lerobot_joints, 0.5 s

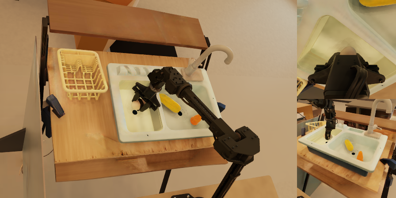R joints 16 24 -4 10 74 64, 349 129 43, -11 13 -99, -78 -63 1, 29. Camera -12 501 780, 41 -44 -80, -18 -90 40
{"j1.pos": 16.5, "j2.pos": 24.5, "j3.pos": -4.0, "j4.pos": 9.5, "j5.pos": 74.3, "j6.pos": 63.9, "grip.pos": 51}

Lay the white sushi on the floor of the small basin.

{"j1.pos": 17.0, "j2.pos": 27.4, "j3.pos": -4.0, "j4.pos": 9.6, "j5.pos": 72.3, "j6.pos": 64.1, "grip.pos": 0}
